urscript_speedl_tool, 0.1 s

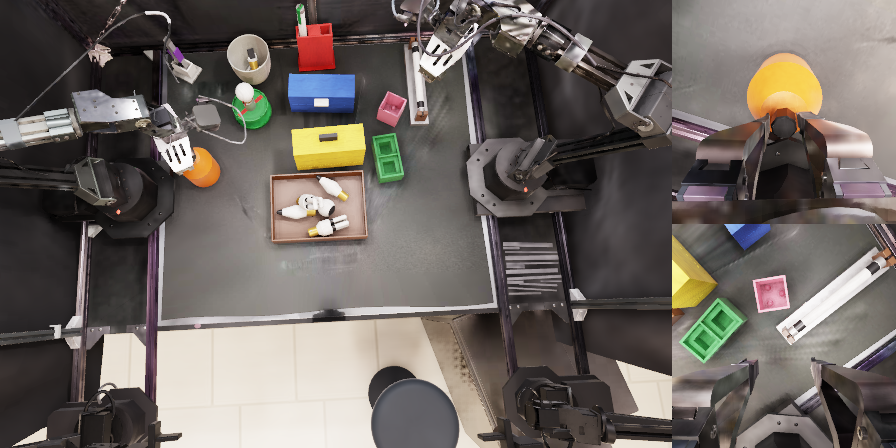R 204 777 480, -12 99 8, 59 0 81, 40. L -345 895 336, -1 100 1, 41 1 -91, 20. Camera 1020, 0 98 19, 100 0 0

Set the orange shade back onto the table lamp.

speedl(in_tool([0.000, 0.000, 0.000, 0.00, 0.00, 0.00]), a=5) # right
rq_move(104) # right
speedl(in_tool([0.011, 0.003, -0.030, 0.00, 0.05, 0.00]), a=5) # left
rq_move(255) # left
